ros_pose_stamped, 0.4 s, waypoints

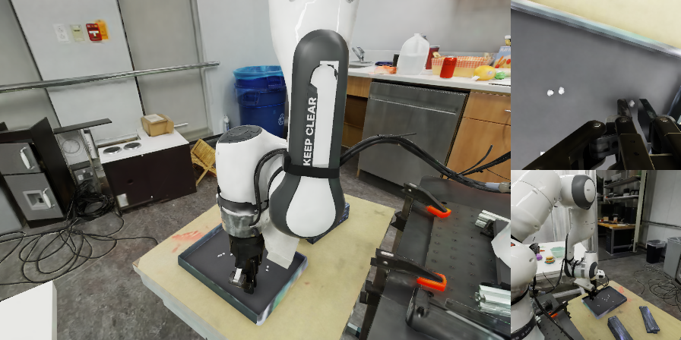R 434 196 -85, 1 0 -100, -26 97 0, 15. Camera 180 489 398, 54 -70 -47, -81 -59 -4
pose: {position: {x: 0.4337, y: 0.1959, z: -0.0854}, orientation: {x: -0.131, y: 0.991, z: 0.002, w: 0.005}}
gripper: {position: 0.0152}

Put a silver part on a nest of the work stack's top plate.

pose: {position: {x: 0.4319, y: 0.1967, z: -0.0936}, orientation: {x: -0.135, y: 0.991, z: 0.002, w: 0.001}}
gripper: {position: 0.0155}
